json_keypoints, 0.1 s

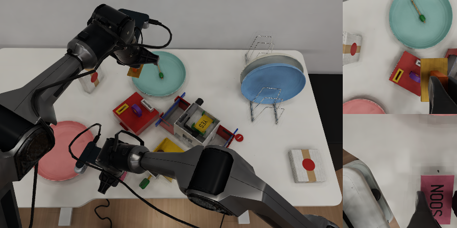R 202 152 46, 6 14 -99, 92 -40 0, 35. L 446 83 260, 31 -8 -95, -26 -97 0, 10. Camera -2 1 854, 44 -2 -90, -1 -100 2
{"right": {"points": [194.6, 135.3, 165.1, 176.8, 163.1, 46.4, 227.2, 140.9, 46.5]}, "left": {"points": [409.3, 92.5, 373.9, 442.3, 68.7, 260.0, 450.0, 97.5, 260.2]}}

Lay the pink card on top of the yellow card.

{"right": {"points": [193.5, 135.1, 175.8, 177.9, 163.7, 57.7, 223.8, 144.1, 57.4]}, "left": {"points": [409.3, 92.5, 373.9, 443.6, 73.5, 260.1, 448.8, 92.8, 260.1]}}
